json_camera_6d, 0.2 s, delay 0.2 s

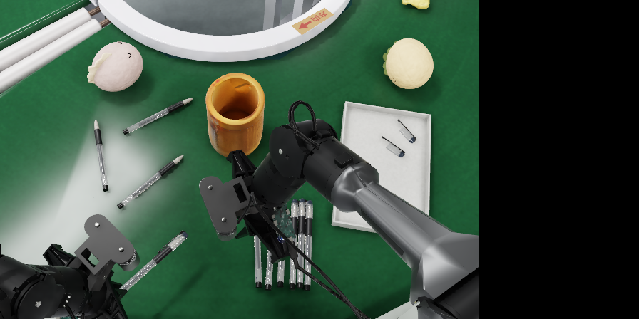R 1 95 801, -34 50 79, 37 85 -38, 25. L -173 183 760, 27 23 94, -72 -60 35, 5. Camera 850, 2 -45 -89
{"right": {"position": [0.001, 0.095, 0.801], "rotation": [0.863, -0.169, 0.475, 0.374, 0.846, -0.379], "gripper": 0.025}, "left": {"position": [-0.173, 0.183, 0.760], "rotation": [-0.642, 0.767, -0.007, -0.719, -0.599, 0.353], "gripper": 0.005}}

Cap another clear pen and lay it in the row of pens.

{"right": {"position": [0.084, 0.072, 0.830], "rotation": [0.922, -0.054, 0.383, 0.235, 0.865, -0.443], "gripper": 0.026}, "left": {"position": [-0.156, 0.174, 0.767], "rotation": [-0.527, 0.840, -0.128, -0.835, -0.483, 0.265], "gripper": 0.000}}
